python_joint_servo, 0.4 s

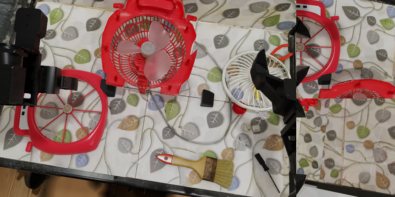R joints 2 -7 -10 -158 -17 77 3, 473 -237 261, 96 12 -25, 12 -99 0, 94. L joints -32 65 -31 -128 149 41 90, 375 239 133, 30 -2 -95, 4 -100 4, 52. Camera 161 -6 776, 31 5 -95, 15 -99 0
right.servo_j([0.026, -0.124, -0.180, -2.754, -0.292, 1.344, 0.050])
right.gripper.move(0.094)
left.servo_j([-0.555, 1.135, -0.539, -2.227, 2.596, 0.716, 1.568])
left.gripper.move(0.052)

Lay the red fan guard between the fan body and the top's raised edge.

left.servo_j([-0.873, 1.170, -0.956, -2.091, 2.769, 0.662, 1.570])
